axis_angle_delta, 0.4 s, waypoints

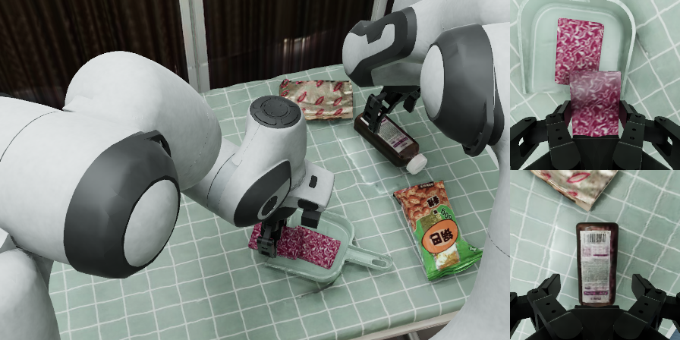R 596 -353 81, 0 0 -100, 44 -90 0, 85. L 395 -85 54, -1 -2 -100, -89 46 0, 55. Camera -145 49 1019, 58 -10 -81, -18 -98 0

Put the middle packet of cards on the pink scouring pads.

right position: 0.0 0.0 0.0; gripper: 8.5
left position: -0.4 -5.0 -0.7; rotation: 0.23 -0.08 -0.97 5.1; gripper: 4.4
